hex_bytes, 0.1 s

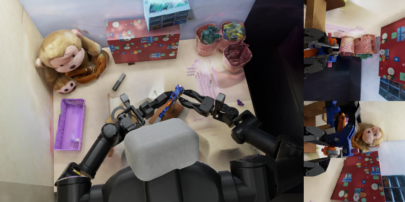R 121 1151 467, -84 18 51, 53 9 84, 29. L 65 1120 458, 79 7 61, 5 -100 5, 20. Camera 1266, -2 93 35, 100 2 0

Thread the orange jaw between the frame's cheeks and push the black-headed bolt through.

800800800800800800B7D7FF7EE7FE7D6800800FFF
